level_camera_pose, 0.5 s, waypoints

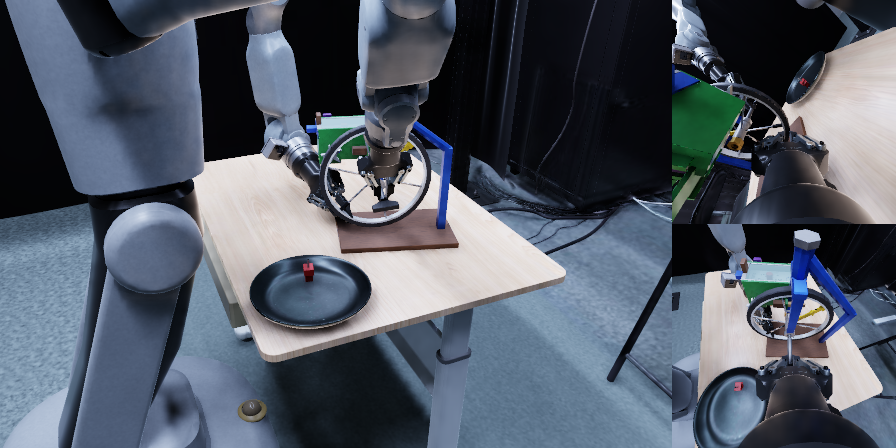R 83 488 961, 3 86 50, 99 -9 8, 12. L 21 582 1055, 50 28 -82, -54 84 -4, 14. Camera 628, 0 49 87, 100 1 0
R521622490503586550599491508012 L505645514550528418446584496014

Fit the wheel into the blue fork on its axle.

R521622493503586551599491508000 L505645514550528418446584496000
